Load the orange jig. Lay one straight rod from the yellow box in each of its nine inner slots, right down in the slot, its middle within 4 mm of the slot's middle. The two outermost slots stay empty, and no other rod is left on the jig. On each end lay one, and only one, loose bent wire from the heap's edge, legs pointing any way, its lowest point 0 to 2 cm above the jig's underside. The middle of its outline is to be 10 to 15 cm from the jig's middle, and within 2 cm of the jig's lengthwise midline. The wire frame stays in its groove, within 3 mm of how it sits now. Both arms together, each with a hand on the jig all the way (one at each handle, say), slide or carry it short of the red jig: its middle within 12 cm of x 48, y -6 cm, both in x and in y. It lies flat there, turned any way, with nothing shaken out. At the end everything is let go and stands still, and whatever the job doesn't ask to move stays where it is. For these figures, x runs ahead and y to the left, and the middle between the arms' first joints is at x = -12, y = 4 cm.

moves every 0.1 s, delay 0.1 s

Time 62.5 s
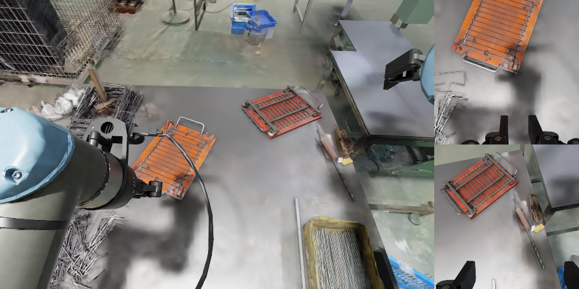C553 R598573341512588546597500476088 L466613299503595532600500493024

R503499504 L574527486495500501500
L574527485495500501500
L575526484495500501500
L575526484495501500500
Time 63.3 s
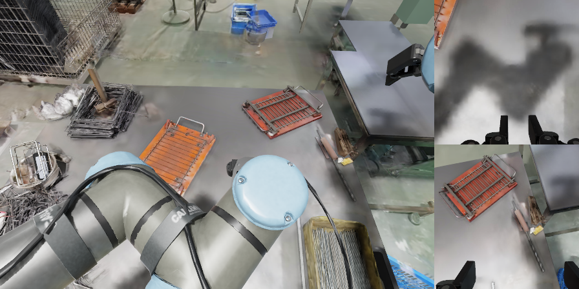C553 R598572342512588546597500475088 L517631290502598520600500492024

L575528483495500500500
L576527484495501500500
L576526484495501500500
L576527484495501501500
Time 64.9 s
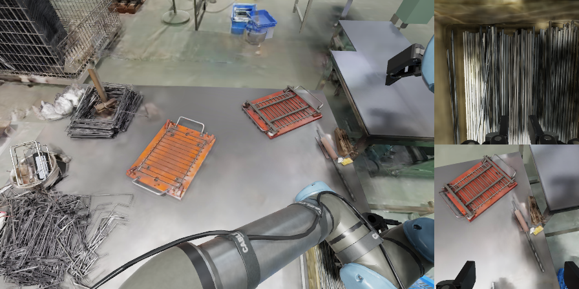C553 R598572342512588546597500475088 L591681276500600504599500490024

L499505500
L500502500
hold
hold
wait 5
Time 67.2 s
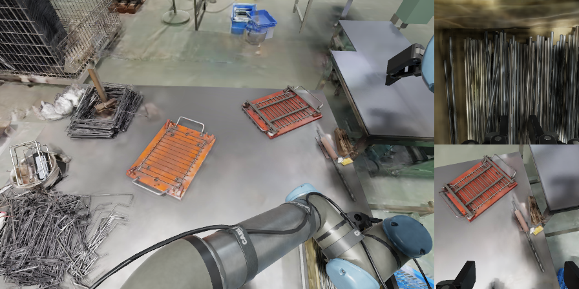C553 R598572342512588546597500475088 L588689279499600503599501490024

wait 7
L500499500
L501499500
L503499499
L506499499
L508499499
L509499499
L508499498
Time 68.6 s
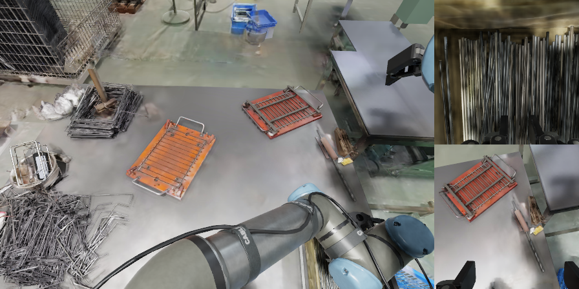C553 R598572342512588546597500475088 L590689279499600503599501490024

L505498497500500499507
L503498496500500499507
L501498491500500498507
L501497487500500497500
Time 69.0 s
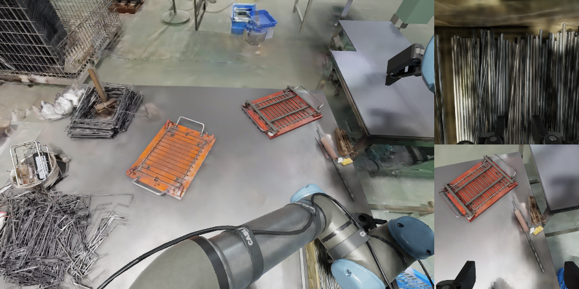C553 R598572342512588546597500475088 L592690278500600503599500490031

L500498483500500496500
L501498483500500497500
L501499488500500497500
L501499495499500497500
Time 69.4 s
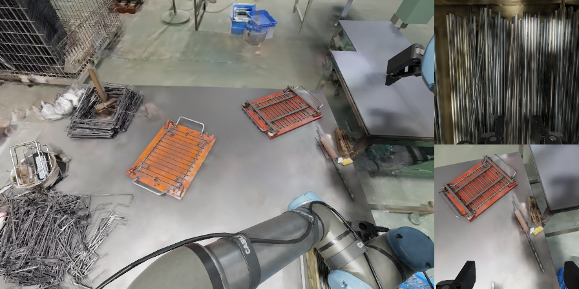C553 R598572342512588546597500475088 L592690272503600503599497490031

L500500499
L500500501
L500500500
hold
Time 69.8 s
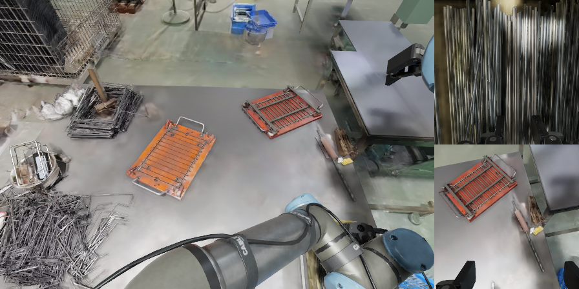C553 R598572342512588546597500475088 L592690272505600502599495490031

L500500500
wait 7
L499500500501500500493
L497500500501500500493
L496500500501500501486
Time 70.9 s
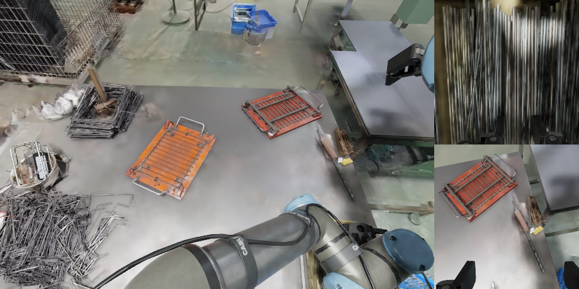C553 R598572342512588546597500475088 L591690272506600503599494490024

L496501500500500503493
L497500500500500503494
hold
hold
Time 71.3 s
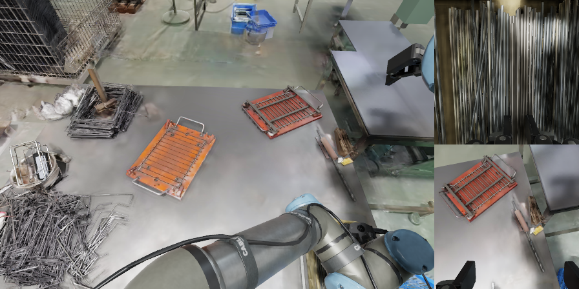C553 R598572342512588546597500475088 L590690272504600502599497490017

hold
hold
L499501500500500500482
L499501500500500500482
L499501499500500500483
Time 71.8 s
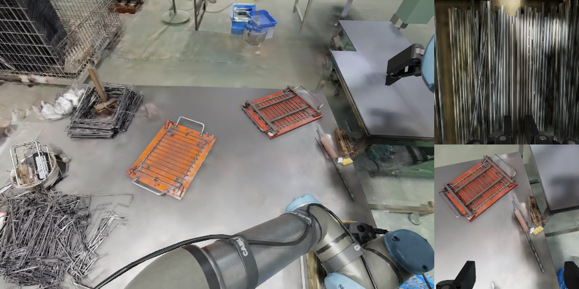C553 R598572342512588546597500475088 L591690272504600503599496490004

L499501500500500501495
L499501500500500501495
L499501500500500501495
hold
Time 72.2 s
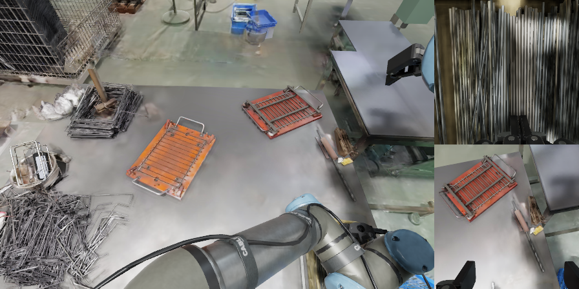C553 R598572342512588546597500475088 L590690272504600502599497490004

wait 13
L500500499
L500499499
L500497499
L500496500
L500494500
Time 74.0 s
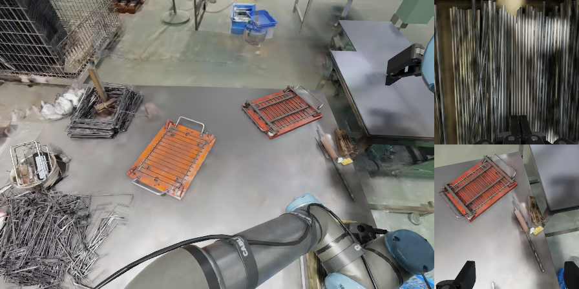C553 R598572342512588546597500475088 L590690272503600502599497490004

L501492500
L496493501
L491496503501500501495
L482498504501500502495
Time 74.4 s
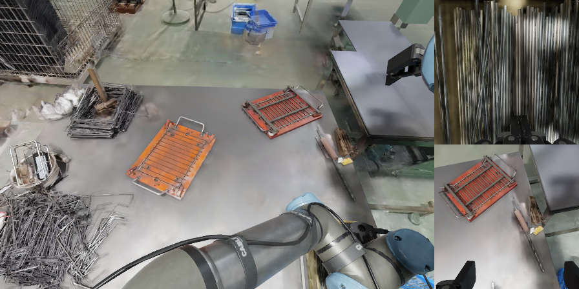C553 R598572342512588546597500475088 L588689272503600502599498490004

L478499504501500503495
L482501502
L491502502
L498502501
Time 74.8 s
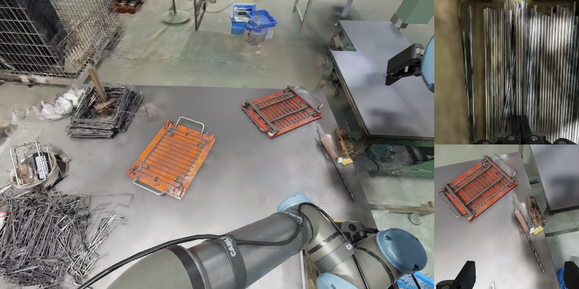C553 R598572342512588546597500475088 L583689273500600503599500490004

L498502501
L499502500500499501514
L499502500500499501509
L499502500500499501509
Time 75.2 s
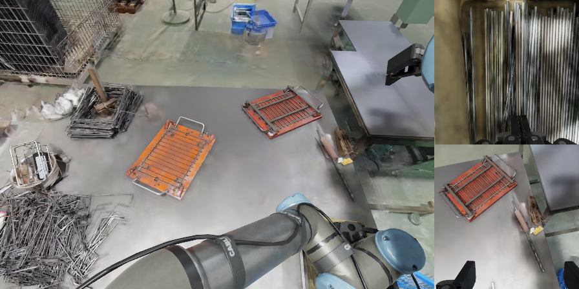C553 R598572342512588546597500475088 L582689273500600503600501491014

L499502500
L500502500
L500502500
L500502500
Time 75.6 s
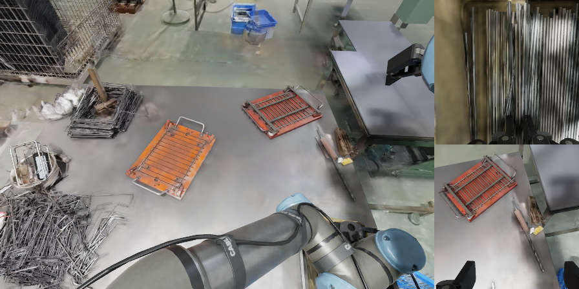C553 R598572342512588546597500475088 L582689273500600503600501491013

L500502500
L500502500
L500502500
L500502500
L500502500
L500502500500500500486
L500502500500500500486
L500500500
L500500500500500500508
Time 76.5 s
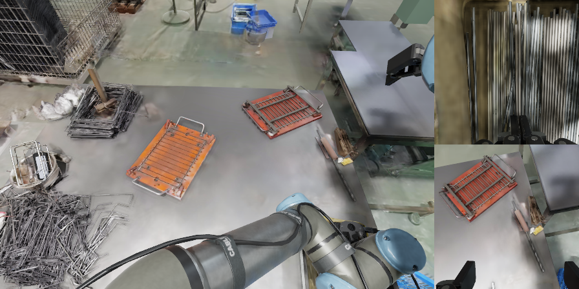C553 R598572342512588546597500475088 L582689273499600503600501490004

L501500500500500500508
L500498500500500500508
L500497500
L501497500
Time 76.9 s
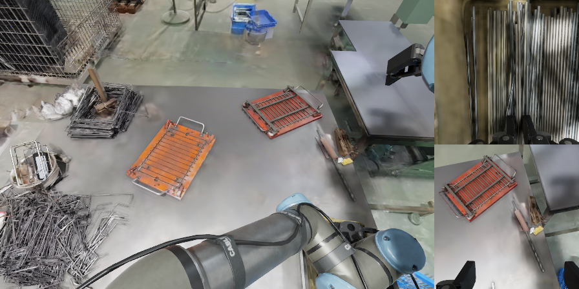C553 R598572342512588546597500475088 L582689273499600503600501490012

L501497500
L501497500
L501497500
L501497500
L501498500
hold
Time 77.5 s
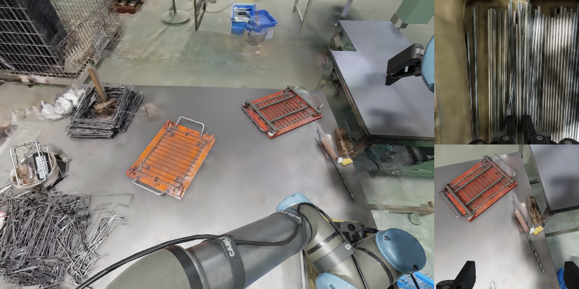C553 R598572342512588546597500475088 L582689273499600503600501490012

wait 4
L500501500
L501501501
L501501501
hold
L499502500
L499502500
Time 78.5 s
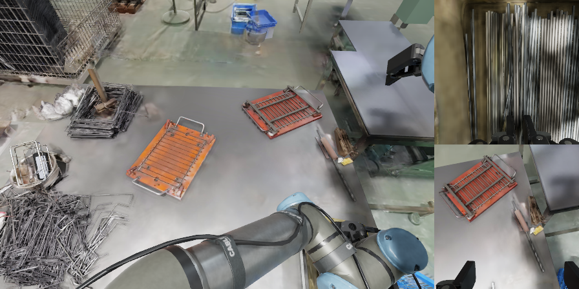C553 R598572342512588546597500475088 L583688273500600504600501490012

L500502500
hold
hold
hold
hold
L499500501
L499501501
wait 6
L500500499
L500501499
hold
hold
hold
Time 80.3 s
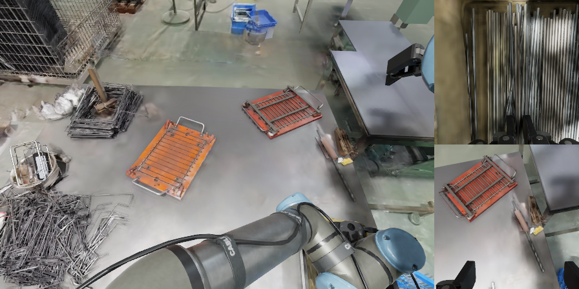C553 R598572342512588546597500475088 L582689273500600504600501490012

hold
L500501499
L500501498
L500501499
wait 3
L499501499500500500488
L499501499500500500488
L499501499500500500488
L499500499500500500495
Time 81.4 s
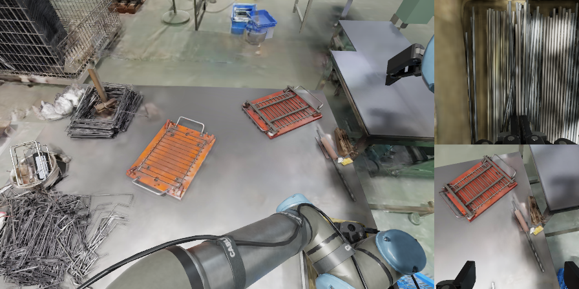C553 R598572342512588546597500475088 L582689273500600504600501490004

L499499500500500500495
L499499500500500500495
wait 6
L500492500
L500486501
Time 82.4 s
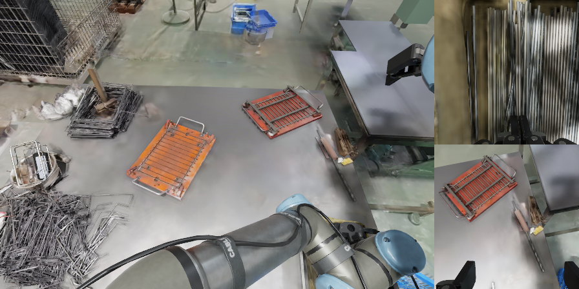C553 R598572342512588546597500475088 L582689273500600504600501490004

L501480501
L503478501
L502484501
L502491501
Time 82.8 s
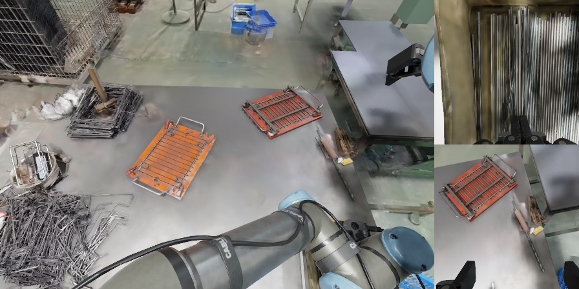C553 R598572342512588546597500475088 L582683273499600504600501490004

L501497500
L501497500
L501497500
L501497500
L501498500
hold
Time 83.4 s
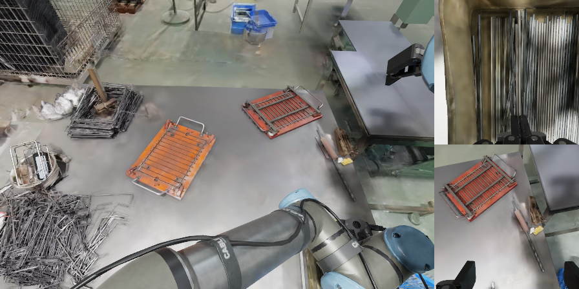C553 R598572342512588546597500475088 L582683273500600504600501490004

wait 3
L500493500
L500487500
L500468500
L500454500
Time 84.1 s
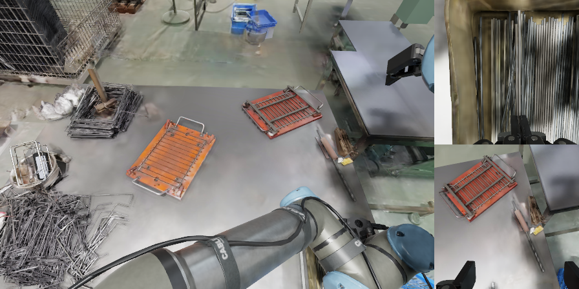C553 R598572342512588546597500475088 L582678273500600504600501490004

L495446504500499500495
L490451507500497500495
L472468520500493500495
L459483529499489500495
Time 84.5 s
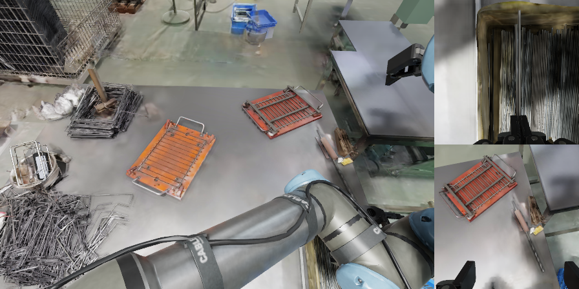C553 R598572342512588546597500475088 L579660275500600504600501494004

L442498540499484500495
L439502543499482500495
L434506546500481500495
L434506546500482500495
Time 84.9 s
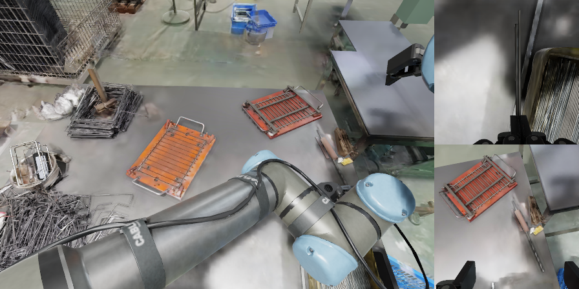C553 R598572342512588546597500475088 L560660288499600503599501512004

L432507546500482499495
L432506546499482499495
L433506546499481499495
L433505546499481500495
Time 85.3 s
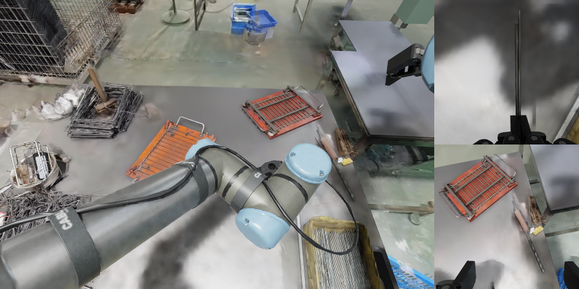C553 R598572342512588546597500475088 L532662306500600502593500537004

L433506545500482500495
L432506545500482500495
L433507545500482500495
L433507546499481500495
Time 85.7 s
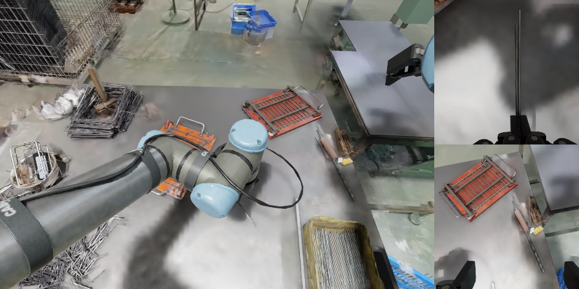C553 R598572342512588546597500475088 L507663322499600502582500557004

L433507546499481500495
L433507546499481499495
L433507546500482499495
L433507545499482499495
